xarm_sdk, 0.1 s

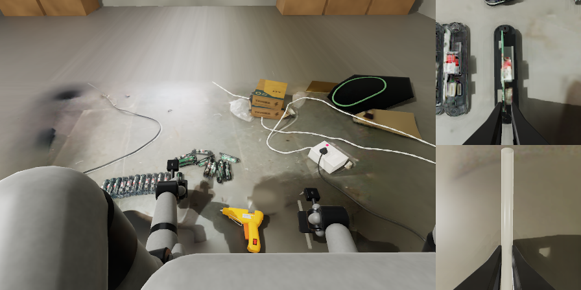R 402 -257 22, 37 -2 -93, -4 -100 1, 10. L 548 222 27, 58 2 -82, 4 -100 1, 9. Base. Camera 65 58 775, 70 0 -72, 0 -100 0
right.set_servo_cartesian([402.3, -256.7, 22.2, 179.5, -21.9, -2.4])
right.set_gripper_position(90)
left.set_servo_cartesian([548.5, 222.1, 26.6, 179.6, -35.2, 2.7])
left.set_gripper_position(85)
base.move(0.0, 0.0, 0.0)

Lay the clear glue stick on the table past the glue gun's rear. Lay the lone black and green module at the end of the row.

right.set_servo_cartesian([402.7, -257.2, 22.5, 179.8, -21.9, -2.4])
right.set_gripper_position(287)
left.set_servo_cartesian([549.6, 222.6, 27.8, 179.9, -35.4, 2.7])
left.set_gripper_position(289)
base.move(-0.1, 0.0, 0.0)
